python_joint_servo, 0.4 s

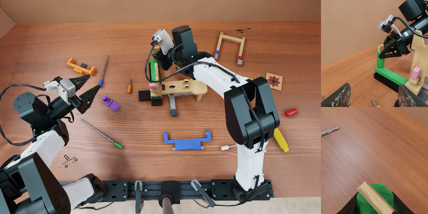R joints 24 126 89 -3 -20 -16, 513 39 101, 52 60 -61, 75 -66 -1, 30. L joints 28 84 27 45 73 13, 338 249 204, 70 -71 -6, -71 -70 -2, 50. Camera 62 30 787, 31 0 -95, -1 -100 0
right.servo_j([0.419, 2.203, 1.559, -0.058, -0.351, -0.272])
right.gripper.move(0.030)
left.servo_j([0.482, 1.471, 0.474, 0.784, 1.281, 0.228])
left.gripper.move(0.050)

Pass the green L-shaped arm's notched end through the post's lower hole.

right.servo_j([0.426, 2.176, 1.509, -0.034, -0.340, -0.274])
right.gripper.move(0.019)
